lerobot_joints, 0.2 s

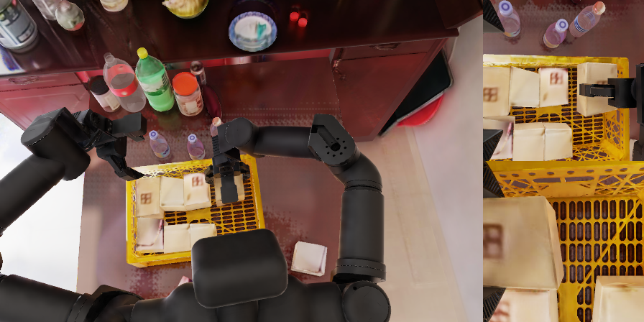R joints 86 -166 -63 -82 9 -22 61, 416 8 132, 2 0 -100, -3 100 0, 93. L joints 60 113 67 -114 39 39 -67, 433 238 332, 0 -34 -94, -100 0 0, 103. Camera 17 -20 1313, 37 -2 -93, -9 -100 -2
{"right_j1.pos": 85.6, "right_j2.pos": -165.9, "right_j3.pos": -63.3, "right_j4.pos": -81.7, "right_j5.pos": 9.3, "right_j6.pos": -21.8, "right_j7.pos": 61.1, "right_grip.pos": 90, "left_j1.pos": 59.6, "left_j2.pos": 112.6, "left_j3.pos": 66.7, "left_j4.pos": -114.0, "left_j5.pos": 38.7, "left_j6.pos": 39.3, "left_j7.pos": -66.7, "left_grip.pos": 100}

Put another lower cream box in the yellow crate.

{"right_j1.pos": 89.6, "right_j2.pos": -167.1, "right_j3.pos": -63.7, "right_j4.pos": -78.3, "right_j5.pos": 11.7, "right_j6.pos": -22.6, "right_j7.pos": 60.1, "right_grip.pos": 84, "left_j1.pos": 59.6, "left_j2.pos": 112.6, "left_j3.pos": 66.7, "left_j4.pos": -114.0, "left_j5.pos": 38.7, "left_j6.pos": 39.3, "left_j7.pos": -66.7, "left_grip.pos": 100}
